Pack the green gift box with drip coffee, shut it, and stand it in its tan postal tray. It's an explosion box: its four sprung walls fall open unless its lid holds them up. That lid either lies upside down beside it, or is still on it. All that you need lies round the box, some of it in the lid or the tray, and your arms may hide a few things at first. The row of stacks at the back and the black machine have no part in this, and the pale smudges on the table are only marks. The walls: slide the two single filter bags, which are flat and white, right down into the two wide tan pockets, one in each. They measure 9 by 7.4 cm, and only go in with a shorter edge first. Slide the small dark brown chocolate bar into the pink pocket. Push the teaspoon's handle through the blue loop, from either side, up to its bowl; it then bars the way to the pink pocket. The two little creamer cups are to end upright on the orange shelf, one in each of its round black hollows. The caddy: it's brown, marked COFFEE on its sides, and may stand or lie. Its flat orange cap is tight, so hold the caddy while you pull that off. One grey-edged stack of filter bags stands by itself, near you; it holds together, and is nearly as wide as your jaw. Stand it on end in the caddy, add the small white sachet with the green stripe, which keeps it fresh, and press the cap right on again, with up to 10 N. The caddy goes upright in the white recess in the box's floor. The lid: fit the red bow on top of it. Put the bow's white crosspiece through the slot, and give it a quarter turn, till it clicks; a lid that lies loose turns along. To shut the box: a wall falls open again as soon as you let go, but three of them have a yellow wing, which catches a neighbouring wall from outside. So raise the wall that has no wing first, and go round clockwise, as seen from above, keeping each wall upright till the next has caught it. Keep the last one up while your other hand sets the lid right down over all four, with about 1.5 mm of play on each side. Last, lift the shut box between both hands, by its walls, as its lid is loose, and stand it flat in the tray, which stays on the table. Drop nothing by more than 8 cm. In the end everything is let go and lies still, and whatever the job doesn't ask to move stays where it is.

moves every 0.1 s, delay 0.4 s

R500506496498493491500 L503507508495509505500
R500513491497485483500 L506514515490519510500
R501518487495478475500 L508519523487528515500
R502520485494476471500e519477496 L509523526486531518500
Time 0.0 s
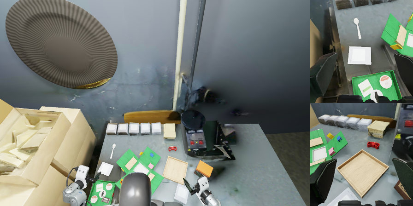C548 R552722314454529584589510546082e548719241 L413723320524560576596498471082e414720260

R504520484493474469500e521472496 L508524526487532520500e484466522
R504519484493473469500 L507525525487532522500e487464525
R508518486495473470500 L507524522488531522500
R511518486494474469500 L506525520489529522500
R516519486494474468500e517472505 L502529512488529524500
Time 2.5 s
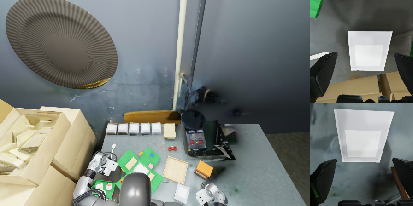C548 R585761298514599510448499586082e567699254 L421759335500600501469501405082e413704289

R503498501 L501495505
R503498502 L501495505
R503498502 L501495505
R503498501 L501495505
R503498501 L501500503
R503498502 L501506501500499499500
R503498502 L501510498
R503498501 L500511497499498499500
R503498501 L499507499
R503498502 L500503501
R503498502
R503498501 L500503502
R503498501 L501504502
R503498502 L500505502
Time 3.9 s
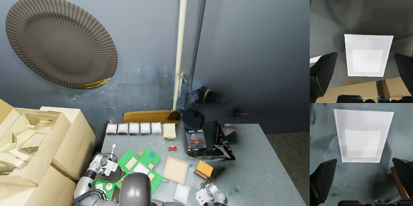C548 R585761298514599510448499586082e567699254 L421763334502600499471500404082e414705289

R503498501 L500506502
R503498501 L499506502
R503498502 L499506501
R503498502 L499504501
R503498501 L500502502
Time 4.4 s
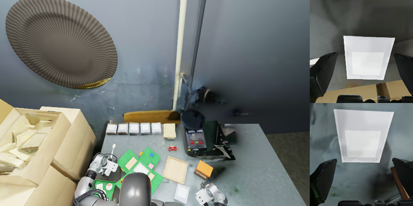C548 R585761298514599510448499586082e567699254 L421765334502600499471500404082e414706289

R503498501 L500500502e500496503
R503498502 L500499502500501500460e500496502
R503498501 L501500501500500500460
R503498501 L501499502501500499460
R503498502 L502499502501500499460
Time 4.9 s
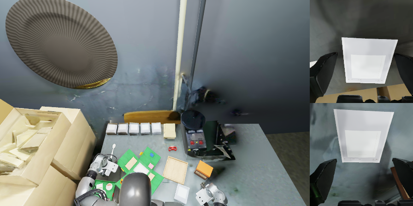C548 R585761298514599510448499586082e567699254 L420767334501600499471500404077e414707289

R503498502 L501499501501500499460
R503498501 L501499502
R503498501 L501499502
R503498502 L501500501
R503498501 L501500501
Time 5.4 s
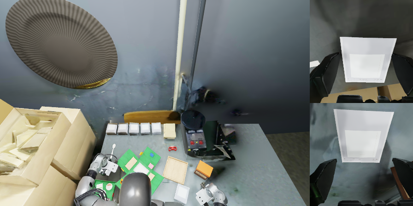C548 R585761298514599510448499586082e567699254 L420767334501600499471500404072e414706289

R503498501 L501499502
R503498502 L501499502
R503498502 L501500501
R503498501 L501499502
R503498501 L501499502
R503498502 L501499501
R503498502 L501499502
R503498501 L501499502
R503498501 L501499502
R503498502 L501485501
R503498502 L502471501
R503498501 L503462504503494494490
R503498501 L503462507506489488490
R503498502 L512455506509485482490
R503498502 L522446505511484479490
R503498501 L540443501511489482490
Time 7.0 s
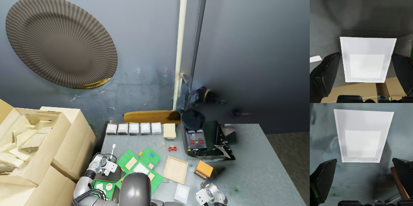C548 R585761298514599510448499586082e567699254 L420760333503600499472500404072e412702287

R503498501 L553444499510495485490
R503498502 L563452493507502490490
R503498502 L565457490506506493490
R503498501 L567466485502509497490
R503498501 L567473482499512499490
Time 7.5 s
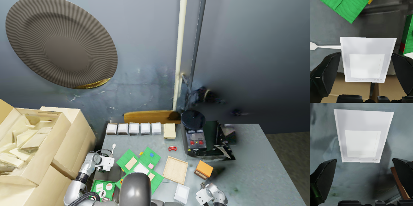C548 R585761298514599510448499586082e567699254 L430739333525596514493516402072e409694283

R503498502 L566482479496514500490
R503498502 L563489477494514501490
R503498501 L563496475492516501490e539491546
R503498501 L562501474491517501490e545490542
R503498502 L561511470488519500490
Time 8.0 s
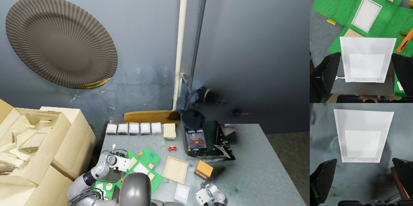C548 R585761298514599510448499586082e567699254 L462723326536593511476521405072e415692292

R503498502 L560517471488520498490
R503498501 L553524474490520494490
R503498501 L548528475491520492490
R503498502 L537530480493518490490
R503498502 L529528484495516489490
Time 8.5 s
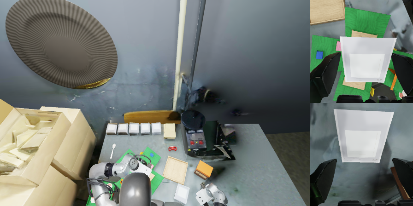C548 R585761298514599510448499586082e567699254 L491725312536592485447507416072e433693309

R503498501 L519527491497511491490
R503498501 L515525493499509493490
R503498502 L509515498501505496490
R503498502 L505505500502503497490
R503498501 L503499501502501498490
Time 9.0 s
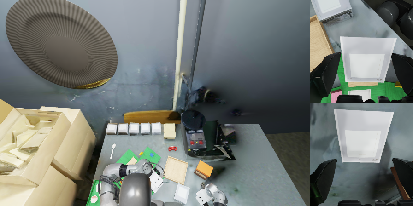C548 R585761298514599510448499586082e567699254 L507738301540583462428503431072e444704311

R503498501 L502498500
R503498502 L502498501
R503498502 L502498501
R503498501 L502498501
R503498501 L502498501
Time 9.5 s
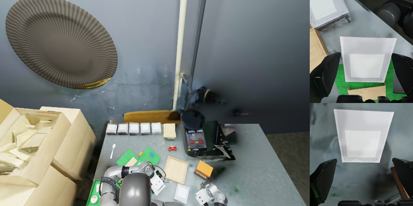C548 R585761298514599510448499586082e567699254 L508743300541582460425506434072e444708310

R503498502 L502498501
R503498502 L502498501
R503498502 L502498501
R503498501 L502498501
R503498501 L502498500
R503498502 L501499500
R503498501 L501501503502500499490
R503498501 L501504506503499499490
R503498502 L501504505
